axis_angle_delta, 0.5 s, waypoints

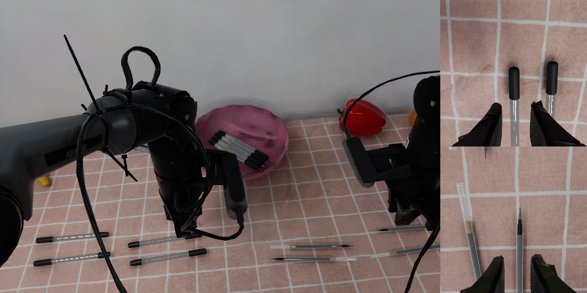R 352 -226 57, -2 -1 -100, 100 5 -2, 17. L 356 106 63, 0 0 -100, -99 -11 0, 19. Camera 22 23 557, 70 4 -71, -1 -100 -7

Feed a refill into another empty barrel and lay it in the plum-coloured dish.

right position: 0.1 -0.2 -4.5; rotation: -0.17 0.36 -0.92 0.4; gripper: 1.7
left position: 0.0 0.2 -5.0; rotation: 0.72 0.38 0.58 1.3; gripper: 2.0
